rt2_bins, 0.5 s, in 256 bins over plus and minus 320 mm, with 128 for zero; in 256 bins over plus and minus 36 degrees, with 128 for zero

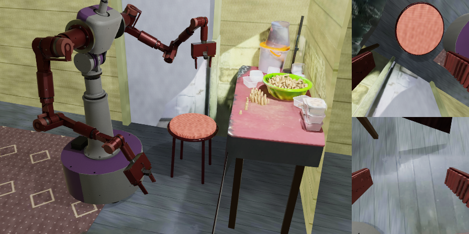R 545 -401 -275, 51 -1 -86, 0 -100 1, 92. L 597 411 120, 1 0 -100, -78 -62 -1, 92. Base. Head 0 31. Camera 1091 -1521 804, -29 83 -48, 94 34 0

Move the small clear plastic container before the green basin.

0 128 128 128 128 128 128 0 128 128 128 128 128 128 0 137 124 128 128 128
